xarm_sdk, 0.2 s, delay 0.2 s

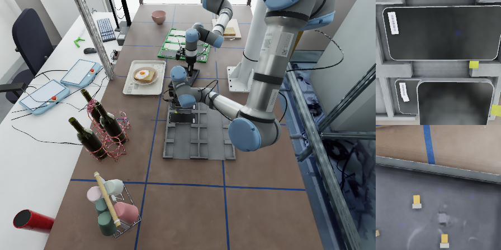R 395 -1 42, 1 0 -100, -16 -99 0, 18. L 443 279 88, 0 -36 -93, 100 -1 0, 76. Camera 369 1127 995, 3 -58 -82, -100 -4 -1
right.set_servo_cartesian([395.3, -1.2, 41.7, 179.8, -0.4, -9.3])
right.set_gripper_position(179)
left.set_servo_cartesian([443.2, 279.2, 88.1, 179.9, 21.1, 89.2])
left.set_gripper_position(740)

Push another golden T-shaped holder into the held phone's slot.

right.set_servo_cartesian([395.6, -1.9, 22.1, 179.8, -0.4, -9.3])
right.set_gripper_position(174)
left.set_servo_cartesian([443.2, 279.1, 87.4, 179.9, 21.1, 89.1])
left.set_gripper_position(350)
